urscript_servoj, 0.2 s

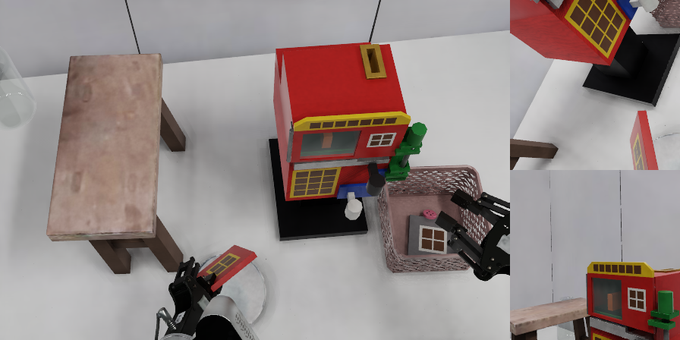R joints -10 95 -122 -63 -9 -58 34, 342 -167 240, 72 69 -4, 69 -73 0, 29. L joints 18 -118 134 102 18 -33 24, 331 110 118, 72 -24 -65, -68 -44 -58, 8. Camera 109 81 834, 46 -6 -88, -12 -99 0
servoj([-0.1709, 1.6629, -2.1223, -1.1042, -0.1526, -1.0116, 0.5850]) # right
rq_move(135) # right
servoj([0.3071, -2.0635, 2.3344, 1.7863, 0.3061, -0.5778, 0.4214]) # left
rq_move(222) # left

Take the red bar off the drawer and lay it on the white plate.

servoj([-0.1794, 1.6517, -2.1171, -1.1107, -0.1474, -1.0186, 0.5892]) # right
rq_move(128) # right
servoj([0.3093, -2.0635, 2.3345, 1.7850, 0.3058, -0.5764, 0.4250]) # left
rq_move(255) # left
